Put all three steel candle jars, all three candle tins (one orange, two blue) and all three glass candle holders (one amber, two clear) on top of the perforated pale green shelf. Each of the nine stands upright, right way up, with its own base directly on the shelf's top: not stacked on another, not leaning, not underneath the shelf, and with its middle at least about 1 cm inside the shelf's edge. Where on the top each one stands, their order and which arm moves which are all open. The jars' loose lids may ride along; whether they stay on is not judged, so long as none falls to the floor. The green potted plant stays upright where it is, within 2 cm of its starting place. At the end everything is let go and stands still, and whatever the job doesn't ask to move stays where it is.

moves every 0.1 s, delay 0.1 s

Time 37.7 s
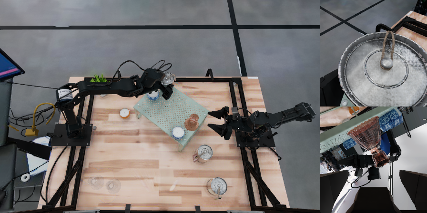C565 R556706334402502521481453414080 L512712388566551556565500424077

L493491494
L484480487
L478473481
L469475477499500501500
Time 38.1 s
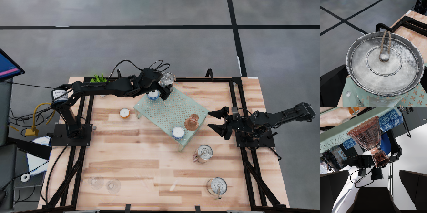C565 R556706334402502521481453414080 L507708384566551556564501423079

L464481474498501502500
L454498472497504505500
L447511471496505506500
L445524472494506507500
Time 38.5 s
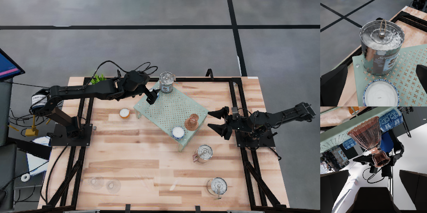C565 R556706334402502521481453414080 L491702374565555552562501422079

L447530474494506508500
L449535477495506508500
L450537478495506508500
L453542481494506509500
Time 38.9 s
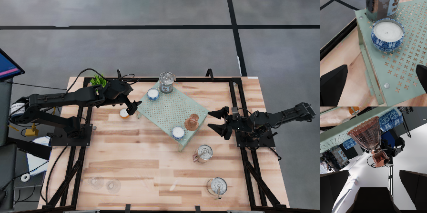C565 R556706334402502521481453414080 L470714364563566542555501417079

L455545483494505509500
L459550488495504509500
L461553493495504509500
L468548497496504508500
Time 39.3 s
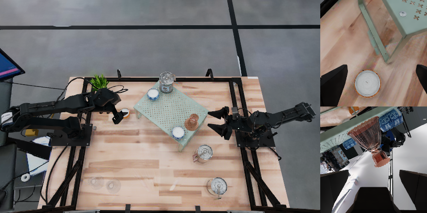C565 R556706334402502521481453414080 L452732358556576533550501413079

L473542497496504507500
L486529500498502504500
L496520502
L501509501
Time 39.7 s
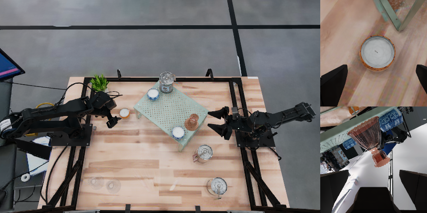C565 R556706334402502521481453414080 L443747357551582527546501411079

L500503500
L500500500
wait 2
L504504502
L507509504
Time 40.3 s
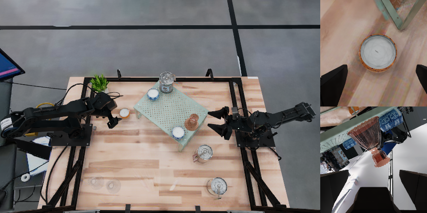C565 R556706334402502521481453414080 L443749357551582527546501411079

L511518508
L515523510
L514522508
L512518506
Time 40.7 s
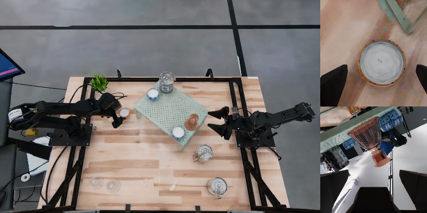C565 R556706334402502521481453414080 L448756361551582527547501412079

L508512503
L505507503
L502503501499500500460
L501501500499500500460
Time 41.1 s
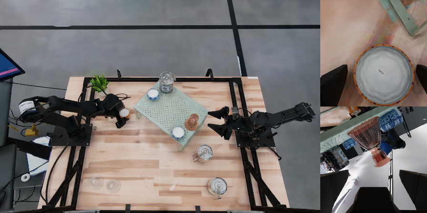C565 R556706334402502521481453414080 L451760362551582527546501411073

L501499501500500500460
L500500500500500500460
L500500500500500500460
L500500500500500500460
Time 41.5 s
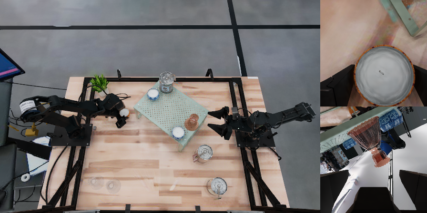C565 R556706334402502521481453414080 L451760362551582527546500411062

L500492500
L500484500
L500464502
L500448505
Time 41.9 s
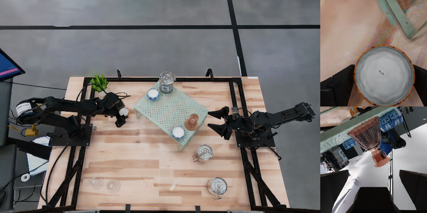C565 R556706334402502521481453414080 L451756362551582527546500411062

L504432507500502500490
L508426507
L522428501501502499490
L533434494
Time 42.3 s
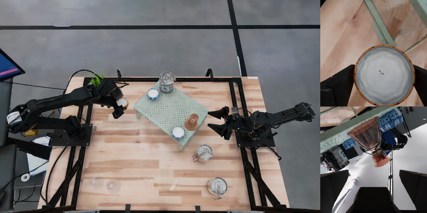C565 R556706334402502521481453414080 L454730364551582525544500410062

L550449486
L561461482500501500490
L570478480
L573486482
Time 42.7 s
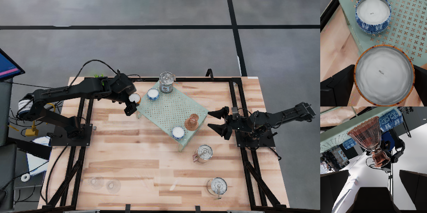C565 R556706334402502521481453414080 L475711359551582525543500410062

L575499485500500499490
L575505490
L566515497
L558520500
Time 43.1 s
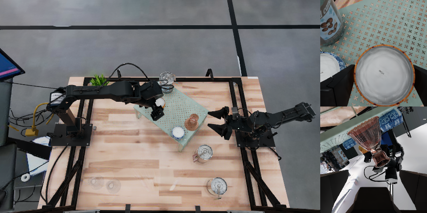C565 R556706334402502521481453414080 L504713354552582525543500410062

L536522502
L518520502
L505514501
L502509500
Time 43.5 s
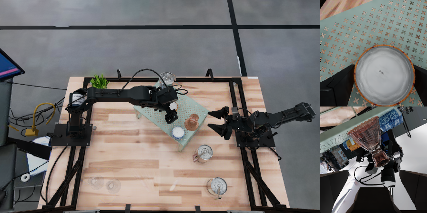C565 R556706334402502521481453414080 L517722354551582525543501410062

L500503500
hold
hold
hold
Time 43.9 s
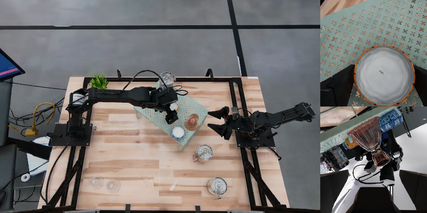C565 R556706334402502521481453414080 L517723354552582525543500410062

L500501500500500500514
L500501500500500500514
L496495498500500500512
L492489496
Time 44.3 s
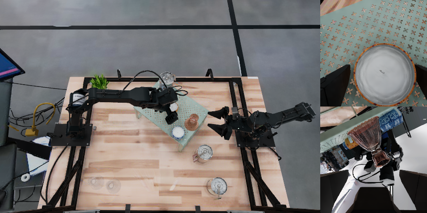C565 R556706334402502521481453414080 L517723354552582525543500410074

L485479492
L479473489500501500500
L472478483500508500500
L468487478500514499500
